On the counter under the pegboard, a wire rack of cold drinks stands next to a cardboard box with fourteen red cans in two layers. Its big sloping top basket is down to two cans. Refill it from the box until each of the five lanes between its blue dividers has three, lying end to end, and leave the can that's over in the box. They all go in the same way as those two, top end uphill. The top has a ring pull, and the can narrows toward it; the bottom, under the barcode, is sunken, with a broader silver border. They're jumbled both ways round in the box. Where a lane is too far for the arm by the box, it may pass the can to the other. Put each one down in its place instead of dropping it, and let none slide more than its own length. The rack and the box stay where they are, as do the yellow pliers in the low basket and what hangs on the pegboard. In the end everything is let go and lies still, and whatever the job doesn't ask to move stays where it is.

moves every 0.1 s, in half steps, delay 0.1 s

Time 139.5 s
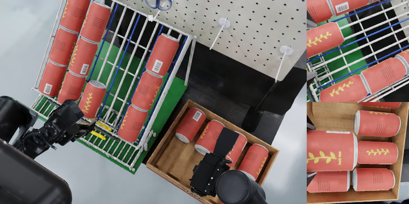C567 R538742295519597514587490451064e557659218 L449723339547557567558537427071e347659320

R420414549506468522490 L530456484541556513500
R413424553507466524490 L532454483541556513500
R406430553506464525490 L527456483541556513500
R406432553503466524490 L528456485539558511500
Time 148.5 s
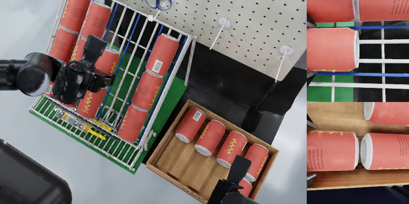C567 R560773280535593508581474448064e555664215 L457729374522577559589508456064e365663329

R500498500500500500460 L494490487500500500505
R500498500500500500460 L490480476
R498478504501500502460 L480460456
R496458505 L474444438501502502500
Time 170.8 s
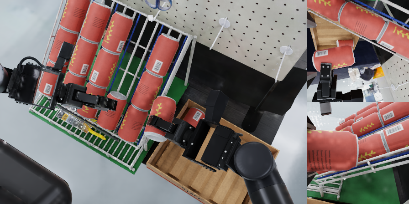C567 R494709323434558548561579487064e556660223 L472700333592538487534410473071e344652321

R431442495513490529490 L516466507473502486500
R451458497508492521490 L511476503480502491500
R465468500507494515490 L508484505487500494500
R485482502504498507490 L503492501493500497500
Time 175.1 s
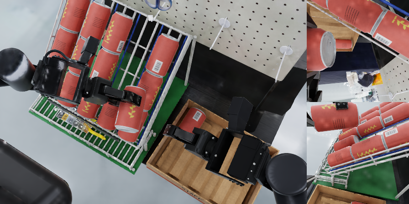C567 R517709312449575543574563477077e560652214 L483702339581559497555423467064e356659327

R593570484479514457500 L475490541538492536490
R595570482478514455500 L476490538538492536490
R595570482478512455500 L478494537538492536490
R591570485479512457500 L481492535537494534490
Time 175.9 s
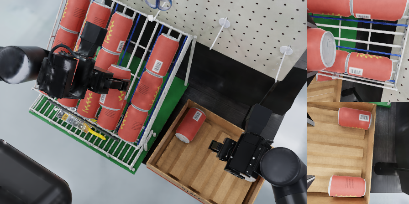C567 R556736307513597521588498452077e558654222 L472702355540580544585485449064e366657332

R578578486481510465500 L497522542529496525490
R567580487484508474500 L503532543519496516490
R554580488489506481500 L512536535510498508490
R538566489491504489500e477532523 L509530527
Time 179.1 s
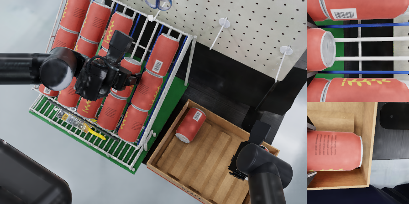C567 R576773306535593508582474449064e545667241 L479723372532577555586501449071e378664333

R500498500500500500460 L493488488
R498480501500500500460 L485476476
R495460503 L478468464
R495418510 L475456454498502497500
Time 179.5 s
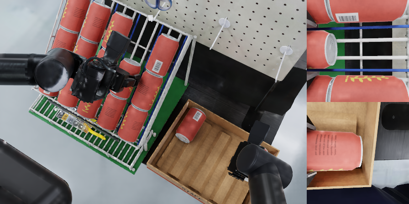C567 R575770305534594507582474449064e548665238 L476718367532577555586501449071e375663333

R493386519 L473450448497504495500
R475380524511496507490 L478454448492506484500
R454386525517494516490 L485460448486508473500
R433406520521488523490 L488472453482510466500
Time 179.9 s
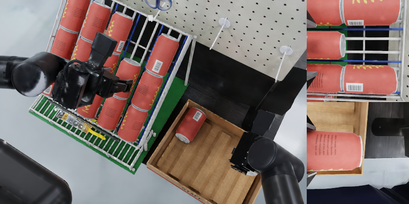C567 R567747308525596514585485450064e555659229 L473708356547574548582483446071e363659330

R418418524527486528490 L495478456480512463500
R406434519528484535490 L494484459477512462500
R404442516528484535490 L496486458476510461500
R402444515526486536490 L495486461474504462500
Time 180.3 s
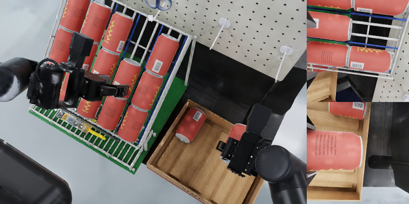C567 R547734311499594534590516460064e559655219 L474703348571563532568451445071e351656325

R399444514523486538490 L496490458471502464500
R400444516521486539490 L496488458469502465500
R400442516521486539490 L496488458468500466500
R398442517519488540490 L497488460466498467500
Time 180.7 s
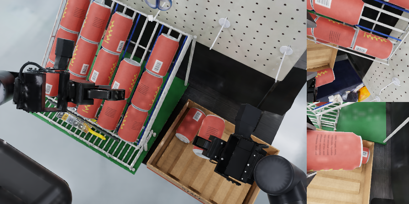C567 R528724314472585544586543472064e559655215 L474699341585548521552427456071e345654321

R397444516517488539490 L498488459465496470500
R395444517515488540490 L499490463469496472500
R394440518513488541490e486528511 L500490465471496475500
R394440518512488539490e483534518 L497494472476496480500
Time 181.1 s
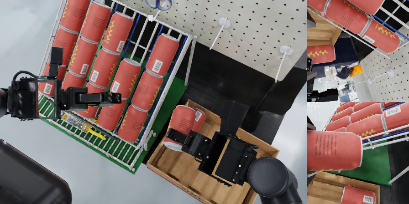C567 R507713317446568549572568484064e558658215 L474696334593533514535409476071e342654318

R393440516511488542490 L499494475481498484500
R405448513510488536490 L499498482485498490500
R423456512507490531490 L499498487489500493500
R447468509504494521490 L500498493495500496500
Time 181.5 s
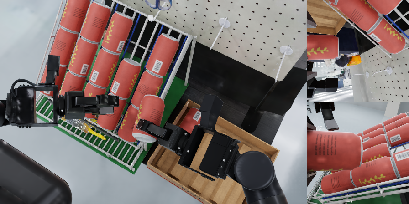C567 R488702319426549547552585494064e555663219 L474695331596525512527405486071e341654316

R462478507504496514490
R481486504502498508490
R493492504
R499494503
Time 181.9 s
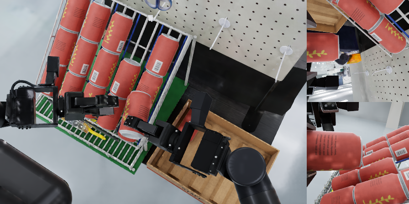C567 R484700320423544546547588496064e553665221 L474695331596525513526404487071e341655316

R499494503
R499494503
R499494503
R499494503
R498496501
hold
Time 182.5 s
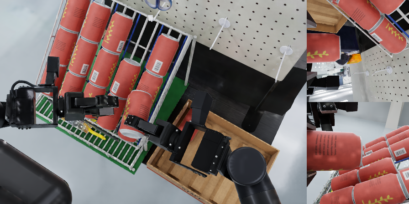C567 R483700320423543546547588496064e553665221 L474695330596525513526404487071e341655316

hold
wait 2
L517508501497500499518
L534514503497502499518
L555518506500502500513
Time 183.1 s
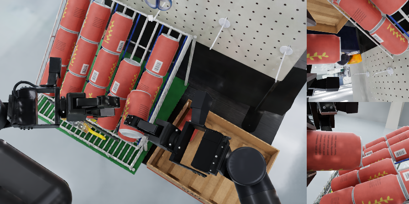C567 R483700320423543546547588496064e553665221 L477697330596525511526404488085e344658317

L565518510
L556512508
L544508506
L524504504
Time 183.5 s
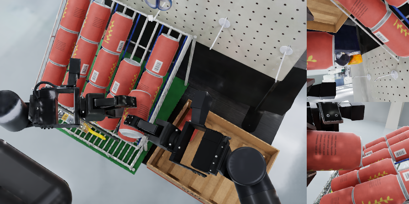C567 R483700320423543546547588496064e553665221 L488700332596525511527404488088e351666318

L508500502
hold
hold
hold
L501500502500500500460
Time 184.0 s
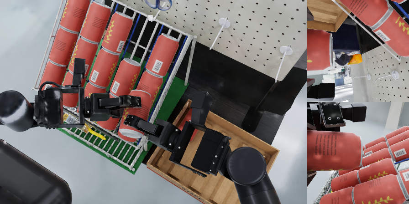C567 R483700320423543546547588496064e553665221 L489700332596525511526404488088e353668318

L501500502500500500460
L500500500500500500460
L500502500500500500460
L500502500500500500460
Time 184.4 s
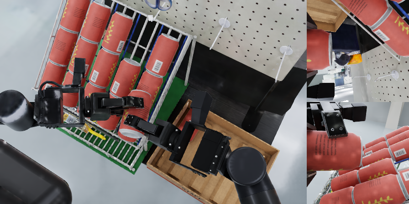C567 R483700320423543546547588496064e553665221 L489700332596525511526404487064e353668318

L500502500500500500460
R500500500500500500514
R502498499500500500514
R502498499500500500513 L500500500
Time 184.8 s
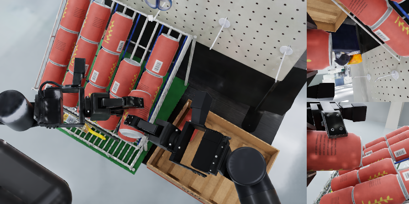C567 R483699320422543546547588497073e553665221 L489701332596525511527404488064e353668318

R504502500 L501496502
R511500495 L501494502
R515496491 L501494502
R531488481 L500490512506498506490
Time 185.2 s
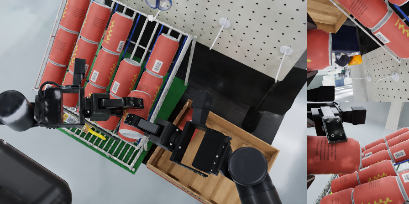C567 R484698319422543547547588497077e554664219 L489701332596526511527405488064e353667319

R541482475 L497488523513496513490
R557476468 L494476548529494525490
R562472463 L491470566540492534490
R566472455 L491458578544490539490
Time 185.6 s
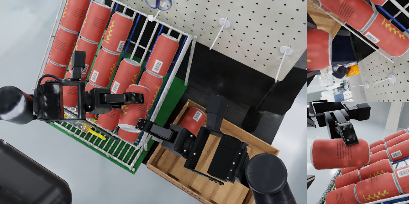C567 R494693313422542546546589497077e558658213 L487699340589541521545415473064e355665322

R565472449 L492454580545490540490
R558476449 L493454581548490541490
R549480454 L493454581548490541490
R539486460 L493456581546490542490
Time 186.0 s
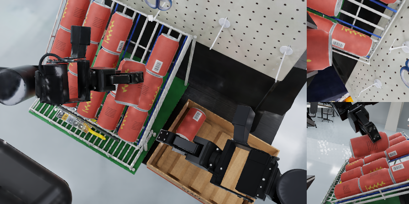C567 R505687304422542547546588497077e561651204 L484692356570556543571447454064e360660328

R534490468 L494456583546490542490
R525496476 L497462584545490540490
R517498482 L499470583543492537490
R510502489 L507498577534494529490
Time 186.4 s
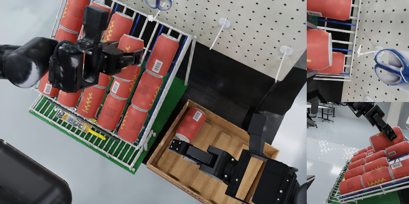C567 R510684299422542547547588497077e561647200 L483686372549557565584487448064e370656334

R504504495 L513520576524494520490
R501506497 L513532553512494512490
R502506496 L512530532503498505490
R502506496 L508516514
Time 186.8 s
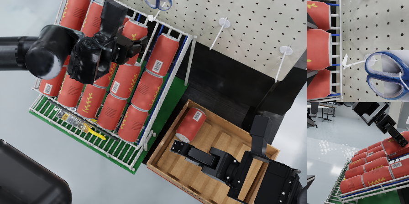C567 R510684299422542547547588497077e561646199 L485691382543554572586500449064e377656337

R501506497 L500504507
R501504497 L500496504
L500496504
L499496503
L499496503
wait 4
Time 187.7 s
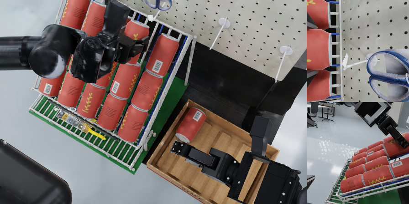C567 R511685298423543547547588497077e561646199 L485692383542554572586501449064e379657337

L507518512
L516536526
L518554529
L518560529500498500490
L513548522
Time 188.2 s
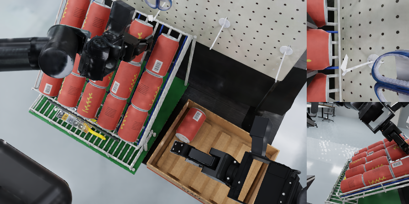C567 R511685298423543547547588497077e561646199 L489699390542553574587501450064e382659336

L509538511
L505518504
L502510499
L499506498
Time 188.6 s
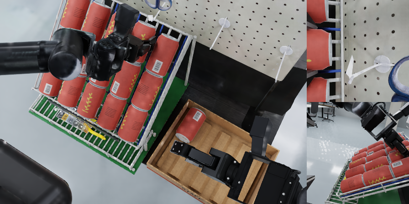C567 R511685298423543547547588497077e561646199 L490703391542553574587501450064e384661336

L499506498
L499506498
L499506498
L499504498
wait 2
L499502498500500500514
L499502498500500500507
L493490488500500500505
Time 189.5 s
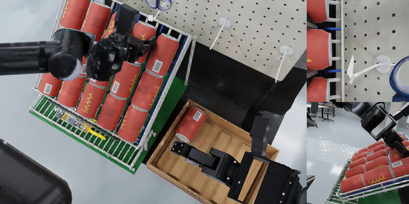C567 R511685298423543547547588497077e561646199 L490703391542553574587501450071e384660336

L488478477
L471456457
L459440440
L426456444498502504500
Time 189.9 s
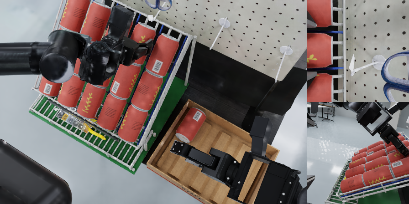C567 R511685298423543547547588497077e561646199 L483695382542554573587501450071e374658335

L399480453495500508500
L374510473496496512500
L371526480496498512500
L365538486493496511500
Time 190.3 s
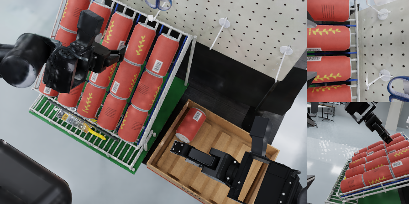C567 R511685298423543547547588497077e561646199 L462695377537558572587505451071e358652331

L365538486491496512500
L368538486491494512500
L369538488492492510500
L387536487494494509500
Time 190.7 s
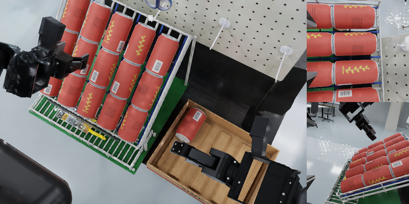C567 R511685298423543547547588497077e561646199 L436702375530564570589508454071e341642322

L400532486494496509500
L432522488494498506500
L451514492496496505500
L478506495
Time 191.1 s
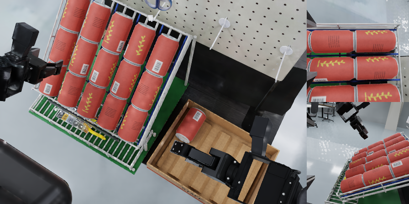C567 R511685298423543547547588497077e561646199 L421707374526568569589510457071e333634315

L492504495
L501502497
hold
hold
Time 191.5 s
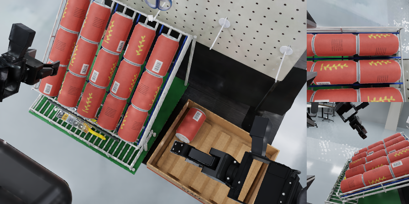C567 R511685298423543547547588497077e561646199 L420707373525568569590511457071e332633314

hold
hold
hold
hold
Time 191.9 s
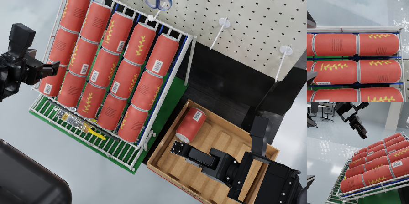C567 R511685298423543547547588497077e561646199 L420707373525568569590510457071e332633314

hold
hold
hold
hold
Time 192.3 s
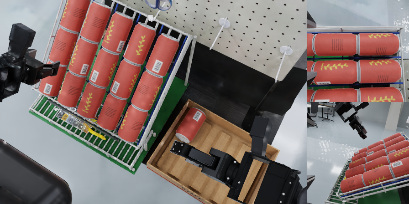C567 R511685298423543547547588497077e561646199 L420707373525568569590510457071e332633314

hold
hold
